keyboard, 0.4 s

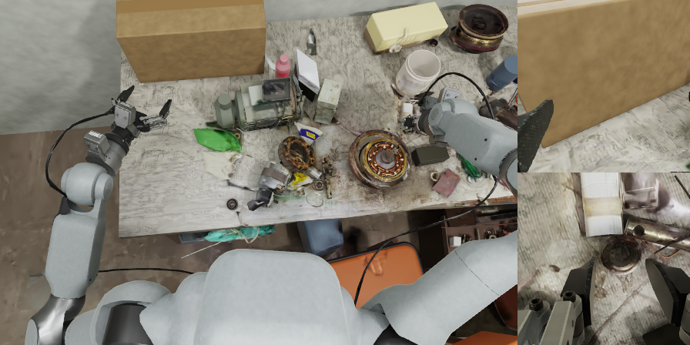R 467 1072 473, 8 95 30, 97 0 -25, 43. L -259 911 502, 35 26 90, 93 0 -37, 100. Camera 1093, 1 95 30, 100 -2 0

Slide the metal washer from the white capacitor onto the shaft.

R> d1 f6 w1 x1
